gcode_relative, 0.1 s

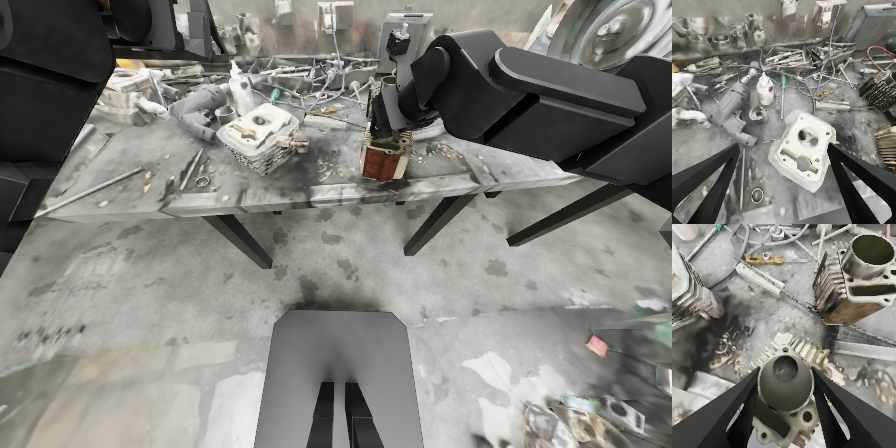R 588 -72 94, 53 25 -81, 42 -91 -1, 56. L 592 260 209, 76 -7 -65, -9 -100 1, 99. Base. Camera 215 24 333, 50 1 -87, 2 -100 1

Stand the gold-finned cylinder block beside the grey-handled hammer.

T1 G91 G1 X0.2 Y-0.4 Z3.6 A-0.2 B0.0 C0.0 S15.3
